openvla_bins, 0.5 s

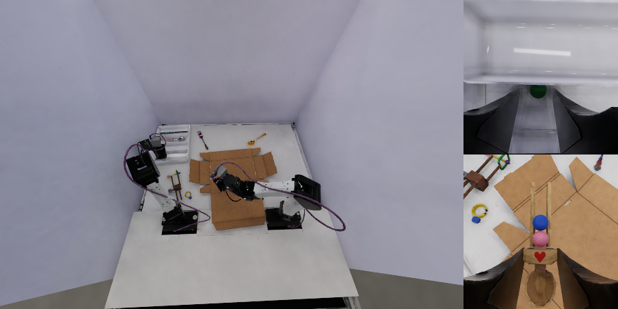R -81 148 872, -70 -28 65, 63 -67 39, 40. L -512 1 1103, -9 -21 97, 99 -9 7, 43. Camera 957, 1 -54 -84

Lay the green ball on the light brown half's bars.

128 128 128 128 128 128 0 128 128 128 128 128 128 120
